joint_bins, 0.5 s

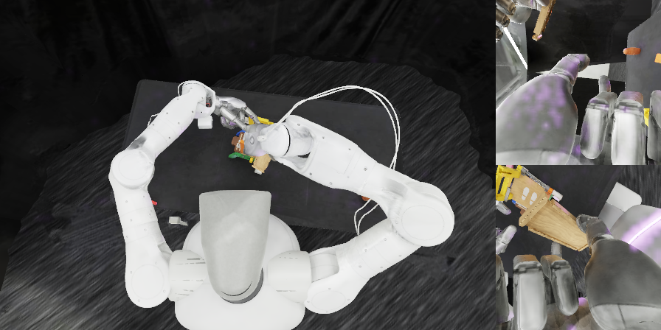R joints 145 -40 -28 112 -98 30 33, 355 -71 411, 22 -30 -93, -42 -89 19, 40, tips -48 -72 200, -47 -123 201, -24 -78 98, -3 -82 92, 18 -87 80. L joints 100 -21 -29 56 -2 56 -2, 467 -27 328, -76 -62 -18, 55 -48 -69, 29, tips -45 74 197, -45 112 197, -25 75 101, -5 78 96, 15 80 86. Camera 42 -27 1288, 30 1 -96, 2 -100 -1

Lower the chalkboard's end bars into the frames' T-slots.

127 131 120 139 113 128 117 0 128 128 128 128 128 128 128 128 128 128 128 128 128 128 128 134 131 128 144 119 121 127 74 128 128 128 128 128 128 128 128 128 128 128 128 128 128 128
